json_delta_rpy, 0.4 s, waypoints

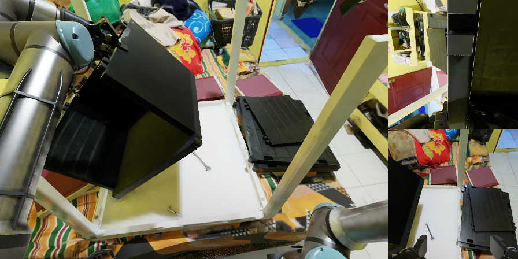R 380 -229 725, 49 -1 -87, -1 -100 0, 88. L 589 199 569, 34 -67 -66, -1 69 -72, 26. Camera 10 60 871, 63 -9 -77, -14 -99 0

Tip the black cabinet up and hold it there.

{"left": {"position": {"x": 2.3, "y": 37.5, "z": 5.6}, "rotation": {"roll": -3.7, "pitch": 0.5, "yaw": 0.6}, "grip": 0.01}}
